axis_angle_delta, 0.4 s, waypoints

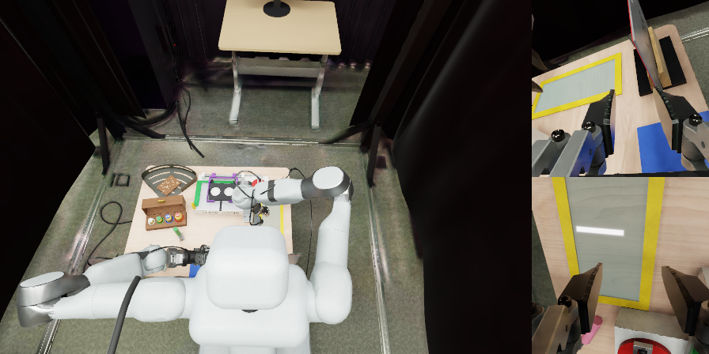R 426 -18 96, 18 -20 -96, -2 98 -21, 49. L 222 122 147, 22 -85 -48, -93 -4 -35, 29. Camera -104 -27 1366, 51 0 -86, 3 -100 2

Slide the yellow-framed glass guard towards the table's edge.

right position: 0.0 0.1 -7.4; gripper: 5.0
left position: -4.7 4.9 -5.0; rotation: 0.36 -0.73 0.58 24.9; gripper: 3.0
